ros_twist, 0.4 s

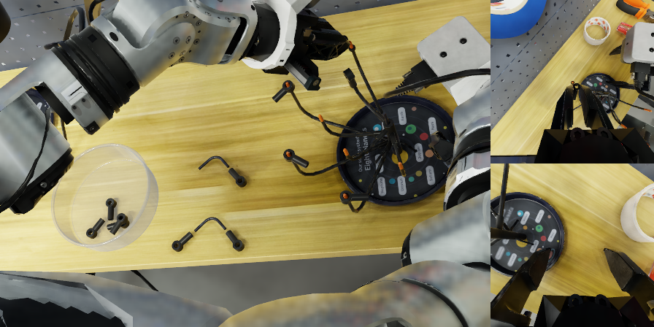R 332 -162 16, 42 24 -87, 59 -80 7, 82. L 366 -37 117, 41 -42 -81, -71 -71 1, 10. Camera -15 -215 697, 37 37 -85, 15 -93 -33

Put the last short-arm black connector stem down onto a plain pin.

right_twist: {linear: {x: 0.000, y: 0.000, z: 0.000}, angular: {x: 0.00, y: 0.00, z: 0.00}}
right_gripper: {position: 0.082}
left_twist: {linear: {x: 0.021, y: -0.002, z: -0.005}, angular: {x: 0.00, y: 0.00, z: 0.00}}
left_gripper: {position: 0.004}
